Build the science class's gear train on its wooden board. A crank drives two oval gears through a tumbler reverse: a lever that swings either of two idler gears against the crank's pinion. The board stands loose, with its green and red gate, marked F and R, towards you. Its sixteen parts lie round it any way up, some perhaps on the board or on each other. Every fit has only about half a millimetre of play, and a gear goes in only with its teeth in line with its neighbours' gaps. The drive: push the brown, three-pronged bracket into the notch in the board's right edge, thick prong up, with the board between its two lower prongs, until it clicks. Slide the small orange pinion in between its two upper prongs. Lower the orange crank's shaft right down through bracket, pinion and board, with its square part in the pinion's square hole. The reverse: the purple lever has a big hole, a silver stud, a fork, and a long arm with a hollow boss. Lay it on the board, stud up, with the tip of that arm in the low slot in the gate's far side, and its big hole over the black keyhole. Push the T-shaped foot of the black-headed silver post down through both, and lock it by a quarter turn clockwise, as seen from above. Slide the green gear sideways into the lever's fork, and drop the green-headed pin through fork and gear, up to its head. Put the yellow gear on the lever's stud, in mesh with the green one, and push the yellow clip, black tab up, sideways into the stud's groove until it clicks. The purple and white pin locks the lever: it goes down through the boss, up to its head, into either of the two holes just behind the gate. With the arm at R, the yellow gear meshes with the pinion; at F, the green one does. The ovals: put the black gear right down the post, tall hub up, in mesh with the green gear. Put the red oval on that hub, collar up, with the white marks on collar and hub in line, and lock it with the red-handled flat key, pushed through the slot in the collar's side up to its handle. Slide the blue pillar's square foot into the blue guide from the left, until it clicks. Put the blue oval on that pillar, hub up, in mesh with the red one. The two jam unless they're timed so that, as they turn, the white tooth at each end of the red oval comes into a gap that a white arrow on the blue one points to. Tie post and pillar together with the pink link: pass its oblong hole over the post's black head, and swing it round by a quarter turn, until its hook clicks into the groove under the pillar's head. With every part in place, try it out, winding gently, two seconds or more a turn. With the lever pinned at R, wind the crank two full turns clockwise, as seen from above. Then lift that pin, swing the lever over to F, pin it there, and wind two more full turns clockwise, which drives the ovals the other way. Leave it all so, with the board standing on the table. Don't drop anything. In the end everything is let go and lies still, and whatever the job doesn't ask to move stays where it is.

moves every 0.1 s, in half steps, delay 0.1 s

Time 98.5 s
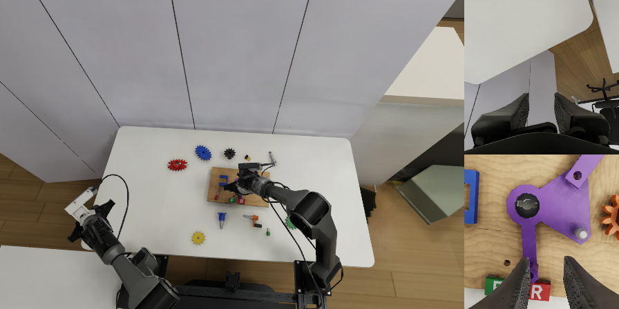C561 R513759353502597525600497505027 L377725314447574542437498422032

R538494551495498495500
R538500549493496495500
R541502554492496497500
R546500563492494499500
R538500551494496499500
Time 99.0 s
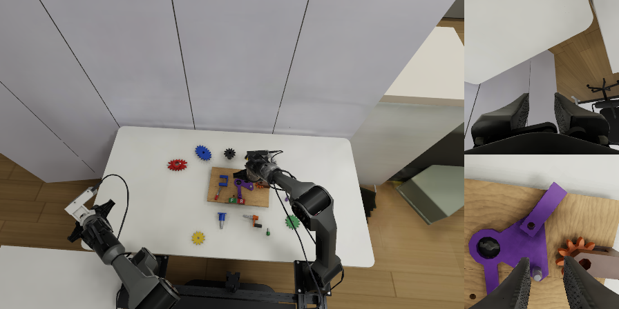C561 R523758365504598521600494507027 L377725314447574542437498422032

R538500551494494499500
R541500556494492499500
R546500563494492501500
R538500549494494501500
R538500549496492501500
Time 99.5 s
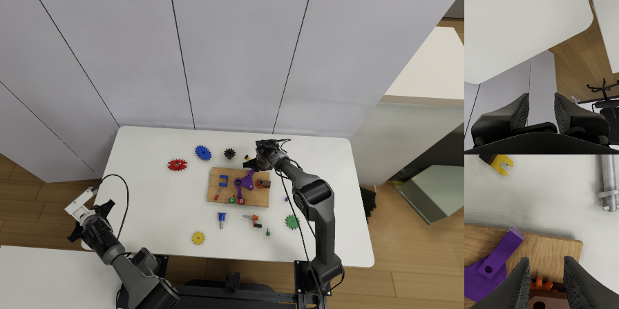C561 R533758377504599517599494511027 L377725314447574542437498422032

R543500556497490504500
R544500562497488504500
R538500551497492504500
R531500542499492504500
R526500537499492504500
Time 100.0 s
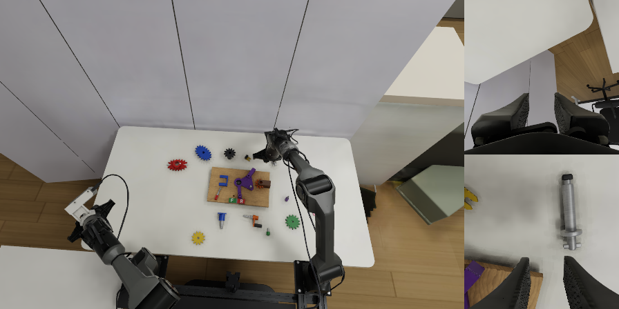C561 R542759388502599514599496516027 L377725314447574542437498422032

R520500536499492504500
R517500531501492504500
R516500525501494504500
R511500520
R505504517
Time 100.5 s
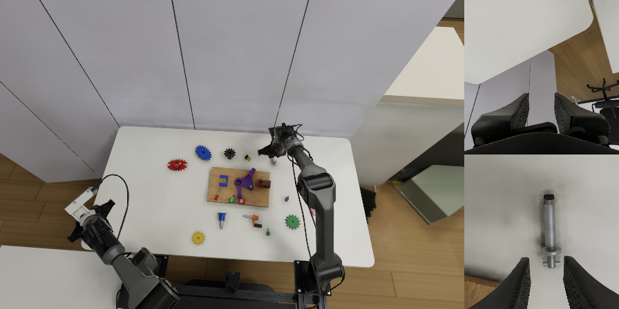C561 R547760393499599514598498521027 L377725314447574542437498422032

R502508514
R500510512
R500512512502498502500
R500510510
R498504510
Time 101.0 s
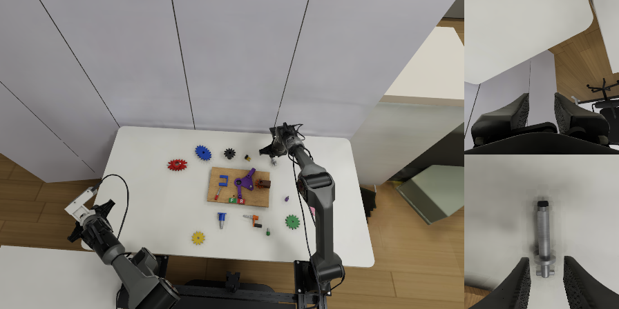C561 R548762395499599513597498522027 L377725314447574542437498422032

R496500510
R496498511
R496496511
R496496511
R496496510
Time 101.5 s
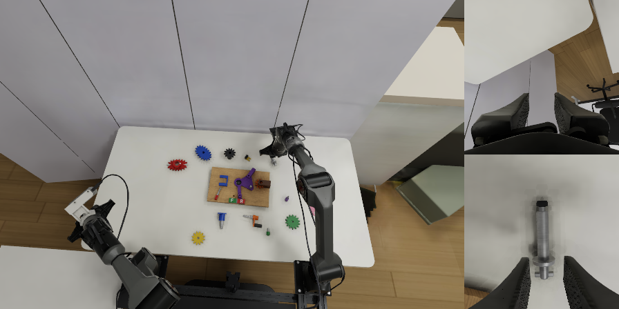C561 R548763395499599513597498523027 L377725314447574542437498422032

R497498508
R497498504
hold
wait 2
R498518502500498498500
R497534504499498496500
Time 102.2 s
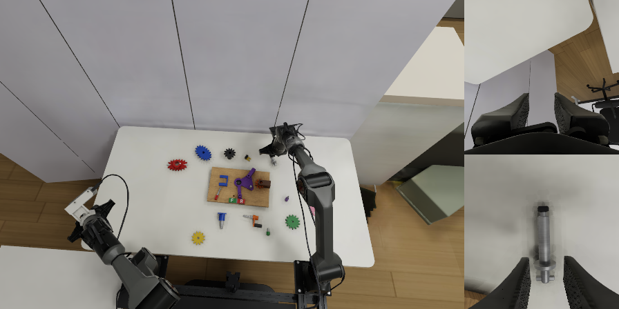C561 R548762396498599515597499523027 L377725314447574542437498422032

R497542504
R500542502
R502532502
R502524502
R502520500
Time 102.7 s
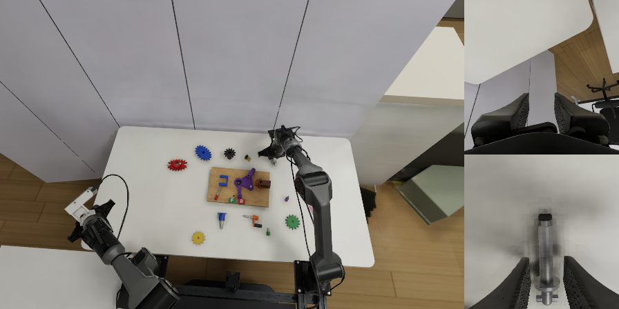C561 R547770397498599514597498523027 L377725314447574542437498422032

R502518498
R503520496
R503522496
R505520497
R505516495
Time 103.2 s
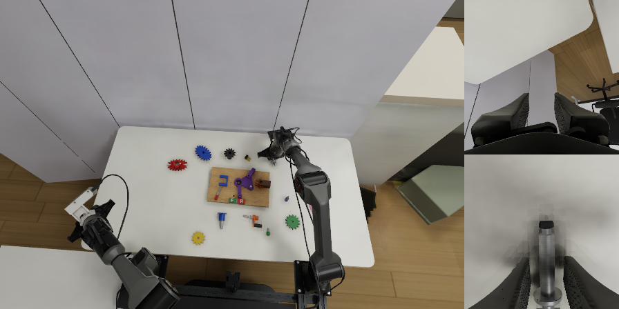C561 R547773398498599514597498523027 L377725314447574542437498422032

R505512495
R505508493
R505508493
R506508491
R505508493
